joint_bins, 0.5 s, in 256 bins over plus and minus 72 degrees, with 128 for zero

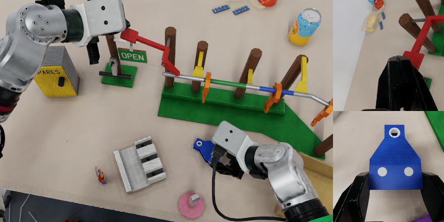R joints -47 -62 41 1 30 32 55, 310 -125 34, 21 58 -79, 95 -31 3, 52. L joints -89 56 -41 17 -19 33 -55, 431 100 266, 67 -52 -53, -73 -33 -60, 0. Camera 75 -59 662, 45 10 -89, 22 -97 0

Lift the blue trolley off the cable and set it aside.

130 132 130 135 127 122 127 127 128 128 128 128 128 128 128 0
